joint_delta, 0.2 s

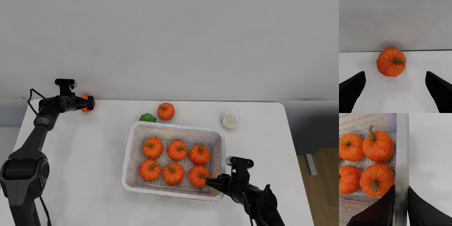R joints 10 66 -39 15 39 9, 263 -223 178, 49 23 -84, -6 -95 -29, 14. L joints 5 129 -102 -13 33 11, 577 325 108, 59 -6 -81, -1 -100 7, 99. Camera 29 -49 1002, 50 1 -87, 4 -100 2

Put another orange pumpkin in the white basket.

R500500500500500500486 L504514494506477489501
